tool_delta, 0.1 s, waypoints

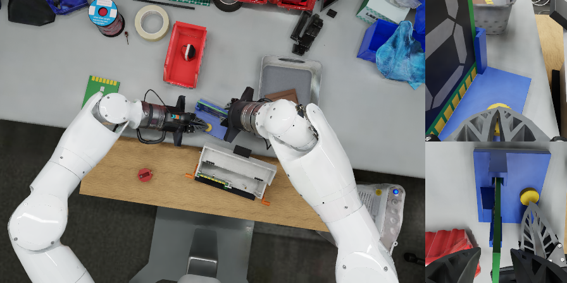R 32 868 130, -47 86 21, -41 0 -91, 22. L -21 970 103, 82 57 -5, -7 0 -100, 0. Camera 1004, 0 100 6, 100 0 0

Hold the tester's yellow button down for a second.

R503500501500500500478 L517500475500501500500
